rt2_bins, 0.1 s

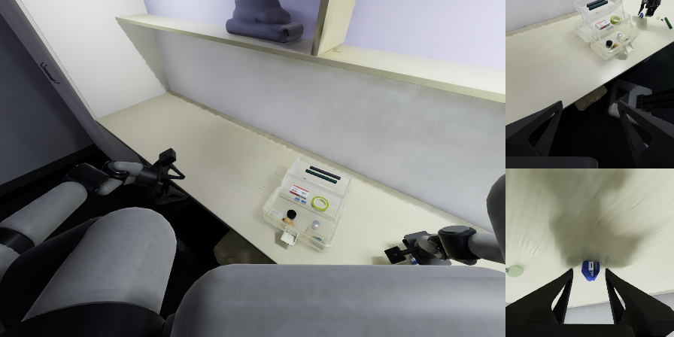R 305 -487 23, 3 -33 -94, 99 11 -1, 52. L 462 292 200, 22 -71 -67, -94 -33 4, 90. Base. Camera 62 58 683, 71 1 -71, 1 -100 0

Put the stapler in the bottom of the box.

0 129 127 127 128 128 128 104 128 128 128 128 128 128 1 128 128 128
